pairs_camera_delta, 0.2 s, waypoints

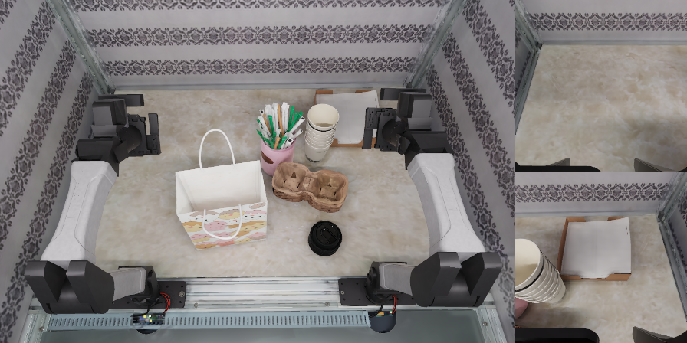R 319 -79 882, 2 -30 95, 100 2 -1, 72. L -300 -67 886, 0 -31 95, 100 -1 0, 73. Camera 955, -1 -50 -87

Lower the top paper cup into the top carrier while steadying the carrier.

R: position x=-5 y=-4 z=+1 rotation rx=-0.2 ry=-0.7 rz=-1.3 grip=-33
